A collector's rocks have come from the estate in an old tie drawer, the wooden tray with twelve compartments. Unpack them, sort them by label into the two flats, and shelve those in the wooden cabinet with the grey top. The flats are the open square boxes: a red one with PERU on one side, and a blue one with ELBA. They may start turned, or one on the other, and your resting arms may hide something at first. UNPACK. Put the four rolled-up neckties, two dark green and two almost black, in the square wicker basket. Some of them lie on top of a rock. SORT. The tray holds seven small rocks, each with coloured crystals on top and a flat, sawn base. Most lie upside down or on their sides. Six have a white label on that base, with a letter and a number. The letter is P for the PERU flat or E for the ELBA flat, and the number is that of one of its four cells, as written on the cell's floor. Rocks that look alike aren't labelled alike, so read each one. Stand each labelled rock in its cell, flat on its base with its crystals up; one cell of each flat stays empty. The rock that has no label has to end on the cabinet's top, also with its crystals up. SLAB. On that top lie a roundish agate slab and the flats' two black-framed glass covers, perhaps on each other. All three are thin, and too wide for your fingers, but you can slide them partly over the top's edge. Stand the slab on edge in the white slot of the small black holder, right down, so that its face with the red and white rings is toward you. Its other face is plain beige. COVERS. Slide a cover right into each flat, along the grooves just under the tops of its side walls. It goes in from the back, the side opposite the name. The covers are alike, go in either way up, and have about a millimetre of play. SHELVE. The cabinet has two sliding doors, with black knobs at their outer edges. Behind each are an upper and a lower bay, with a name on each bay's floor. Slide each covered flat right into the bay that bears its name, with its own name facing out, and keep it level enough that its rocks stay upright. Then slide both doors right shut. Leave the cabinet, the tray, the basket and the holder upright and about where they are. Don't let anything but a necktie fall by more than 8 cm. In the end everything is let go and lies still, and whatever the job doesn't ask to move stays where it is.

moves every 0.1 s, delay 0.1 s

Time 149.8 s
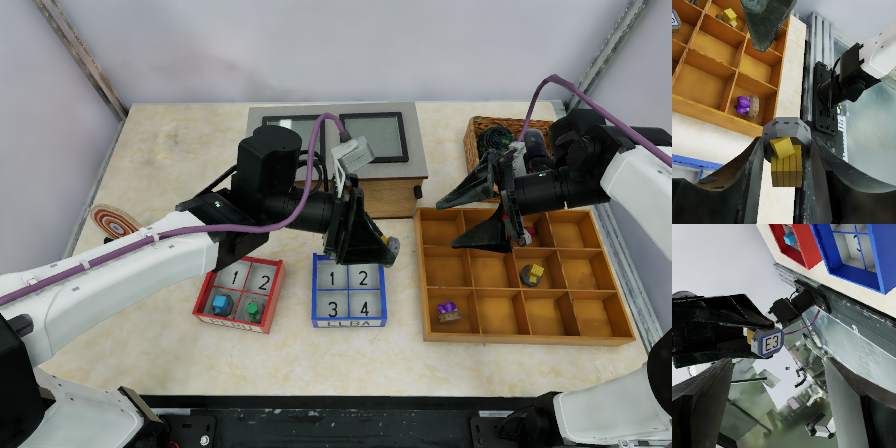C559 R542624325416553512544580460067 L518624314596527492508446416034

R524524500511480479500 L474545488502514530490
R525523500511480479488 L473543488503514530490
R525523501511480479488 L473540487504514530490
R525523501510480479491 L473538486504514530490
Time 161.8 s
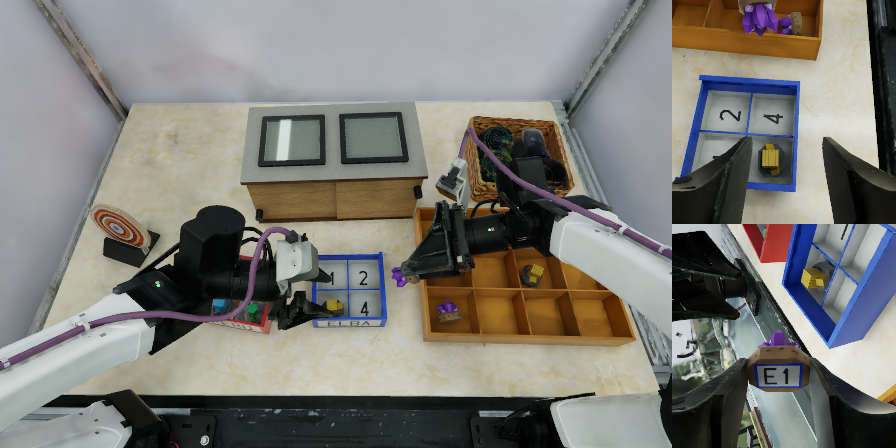C559 R525640312407535509536592516042 L497642304596527506506498400053

R472464490497503526490 L507460500509500473500
R476465492499502524490 L505462500509500476500
R479467491500502521490 L504467499508500479500
R482469490501501519490 L502474498506500482500
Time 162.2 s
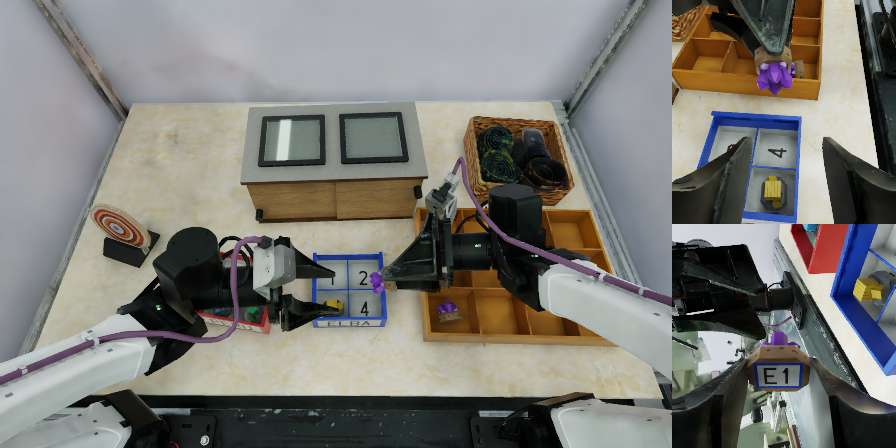C559 R517637309402517512518598507041 L499635304599507508508503400053

R486472492502501516490 L501477498505500484500
R489477494502502513490 L500478498505500486500
R493483497502502510490 L500480498504500488500
R494486496502503508490 L499483497503500489500
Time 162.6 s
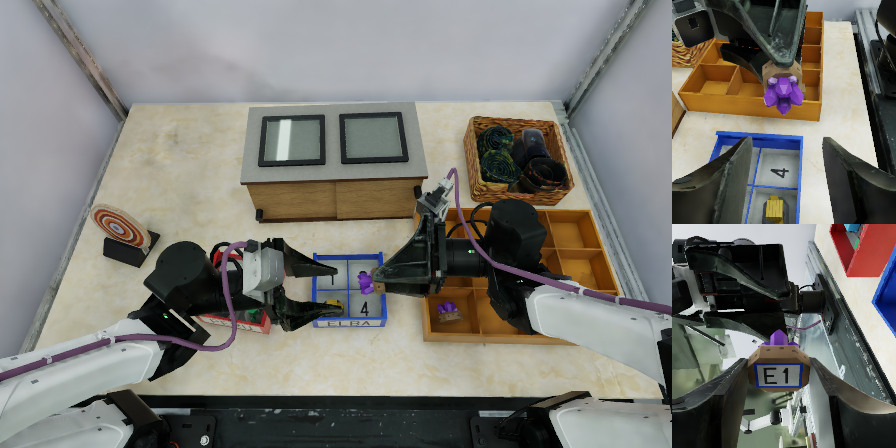C559 R513632306401506512506600506041 L499632304600496509509504400053

R494489496501503508490 L498484497503500490500
R493491494500503508490 L498486497503500490500
R493492495500503507490 L498486497503499491500
R496492497501503506490 L498488498502499492500
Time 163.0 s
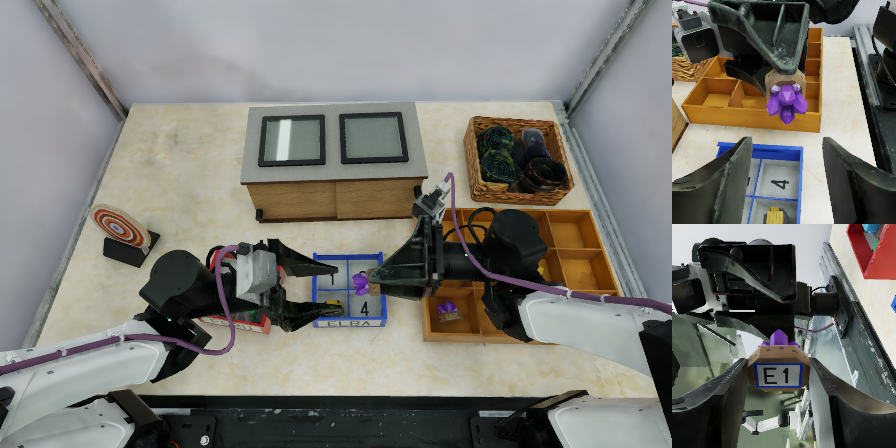C559 R511631305401501512501600504041 L500631304599490509509505401053

R498491498503503505490 L498489498502499494500
R500493499503502503490 L498490498501500495500
R500496498502502502490 L498492498501500496500
R500497498502502502490 L498493498500500497500
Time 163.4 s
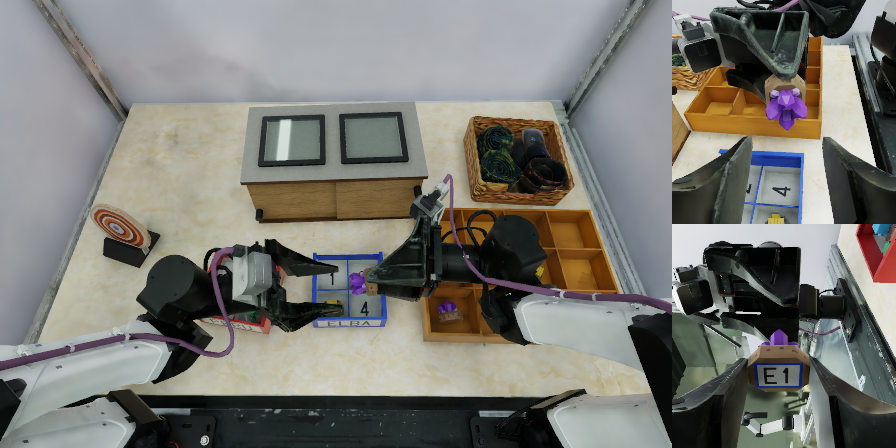C559 R511629305401498513499600505041 L499629304599487508509506401053

R500497498502502502490 L498495499
R500497498 L499497500
R500497499 L499498500
R500498500
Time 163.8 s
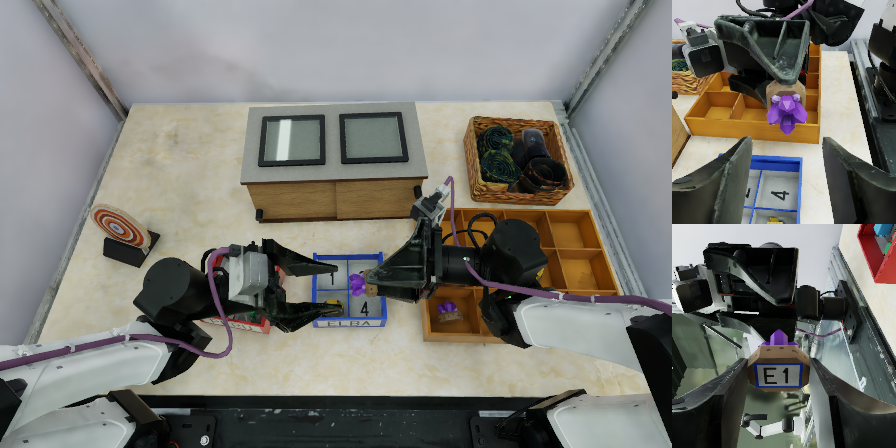C559 R511629305401497515498600505041 L499628303598485508509506401053

hold
hold
hold
hold
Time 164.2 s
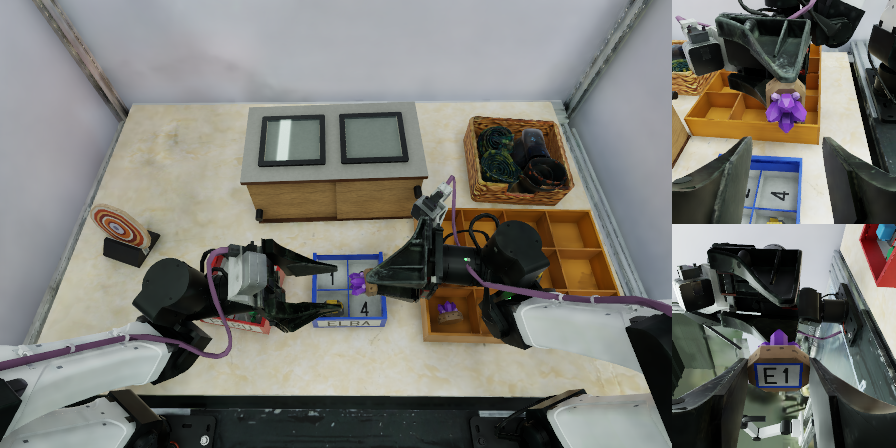C559 R511629305401496515497600507041 L499628303598485508509506401053

hold
L506499502501499500500
L513499504
L523499505
L531497507
L531492509504498499500
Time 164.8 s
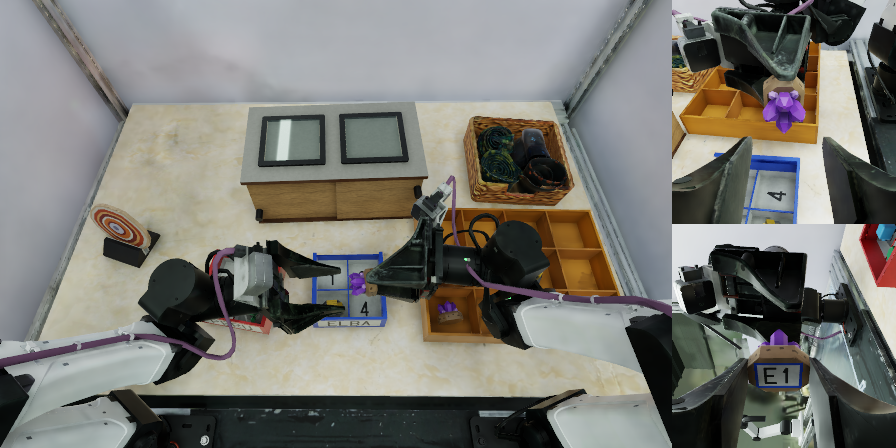C559 R511629305401496515497600507041 L503630303599486508508503400053

L527490510505497499500
L520493509504497499500
L516495508503498500500
L512495507503499500500
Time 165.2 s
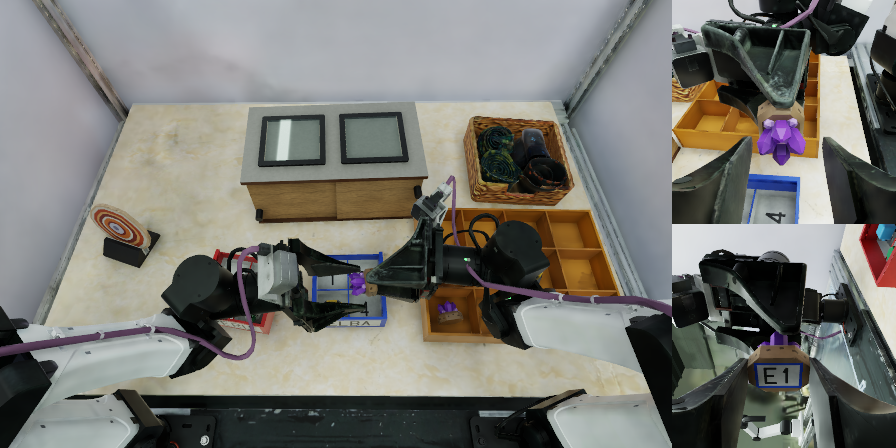C559 R511629305401496515497600507042 L508629304599485508509504400053

L510494506503499500500
L509494505503499499500
L508495504503499500500
L508495504503499500500
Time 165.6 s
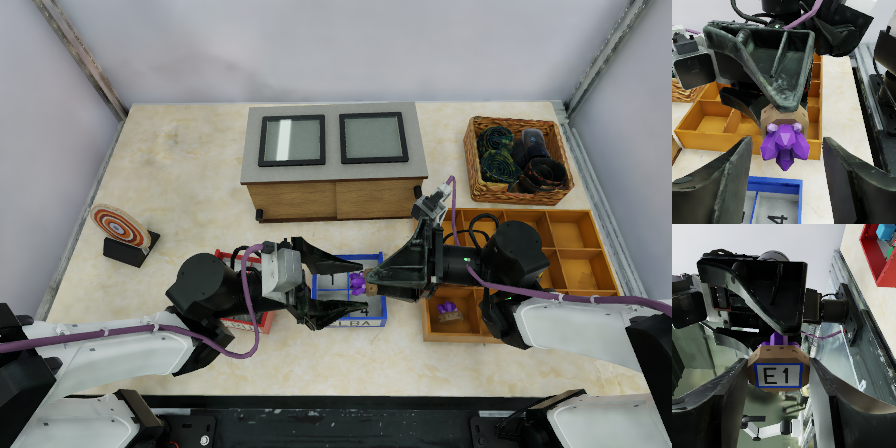C559 R511629305401496515497600507042 L509629304599485509509504401053

L508494504503499499500
L507495503
L504499503
L501499501501500500471
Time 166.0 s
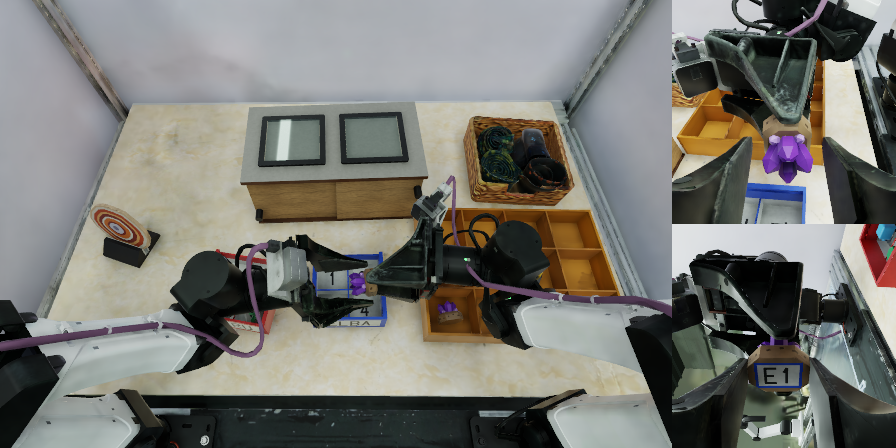C559 R511629305401496515497600507042 L511628305598485509510506401053

L500498501501500500471
L500498500501500500478
L500498501501500500491
L500498501501500500491
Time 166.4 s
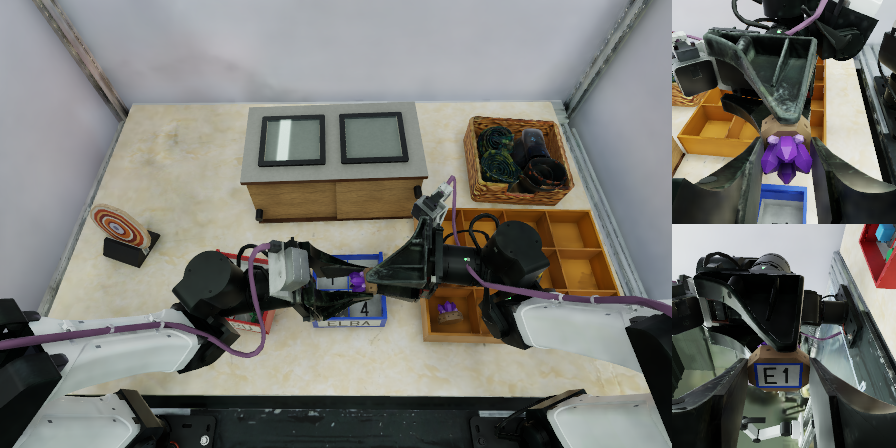C559 R511629305401496516497600507042 L511628305598485509510507401033

L500498500501500500491
L500498500
hold
R500500499499499500514
R500500499499499500511
R500500499500499500509
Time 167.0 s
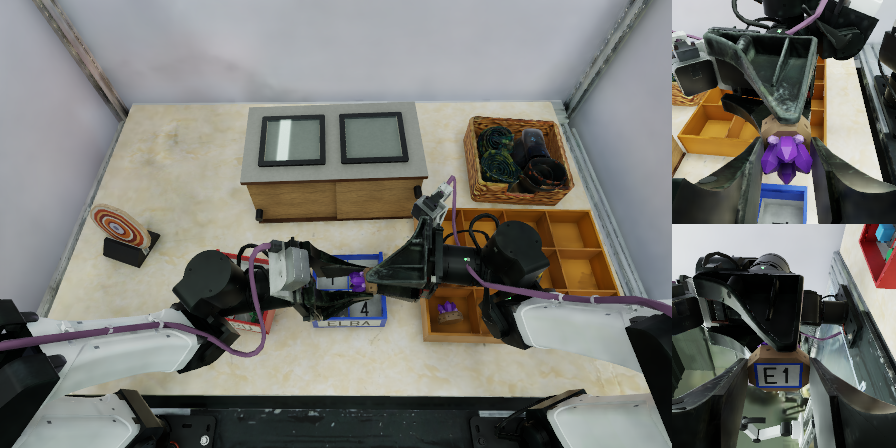C559 R511629305401497516497600506052 L511628305599486509510508401033

hold
hold
hold
hold
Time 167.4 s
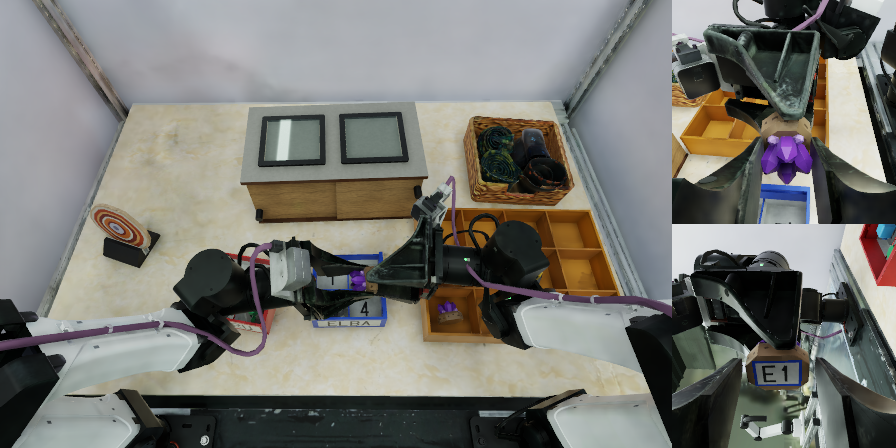C559 R511629304401497515497600506052 L511628305599486509510508401033

R500500500 L499499498
R506501501499500499500 L494501498498501500490
R512502502 L489503498498501501490
R524503506498504497500 L484507499498500506490
R534504511498508495500 L480511501498500511490
R538508515496514491500 L482517503498500518490
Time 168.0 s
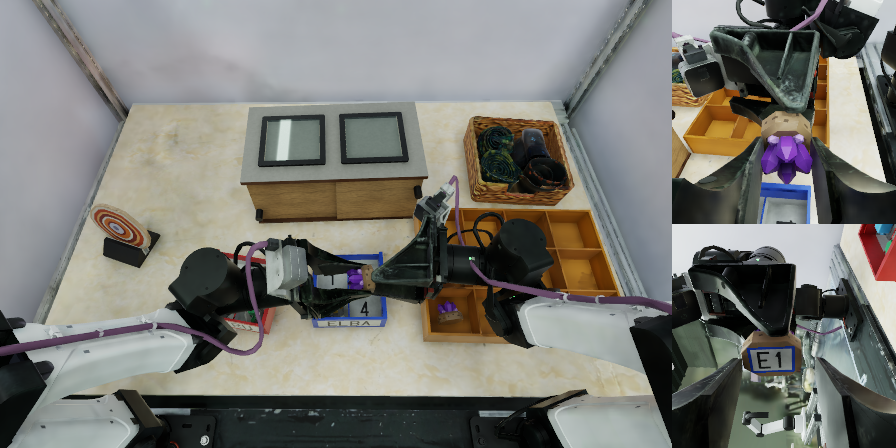C559 R516628306402498517499600505052 L508626306599487511512508401033

R537513515494516488500 L488527505497501525490
R535519515490517485500 L494537508495501531490
R535524517488519483500 L494541510494501533490
R535524521487520482500 L491544509493500535490
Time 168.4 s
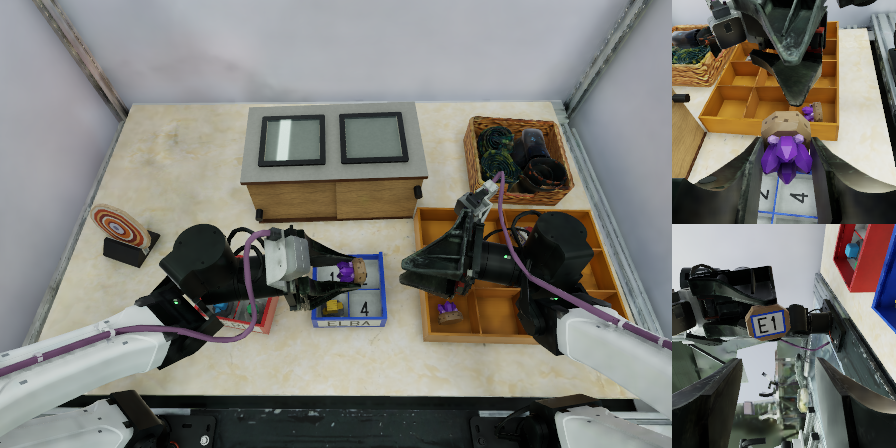C559 R526630309406509533509600499052 L507627309599506511510513401033

R536523523488521481500 L489545507493500535490
R537522522489521481500 L488544507494499535490
R537521521489521480500 L488545506494500535490
R538520520490520479500 L487546505493500535490
